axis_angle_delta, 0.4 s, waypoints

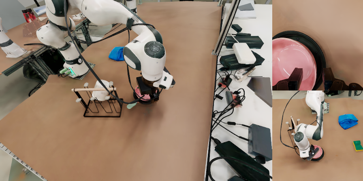R 662 -116 61, -15 15 -98, 70 -68 -21, 36. Camera 838 -531 641, -35 56 -75, 91 41 -12

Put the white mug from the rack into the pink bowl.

position: -6.1 -0.5 11.7; rotation: -0.88 0.38 0.30 16.7; gripper: 3.6
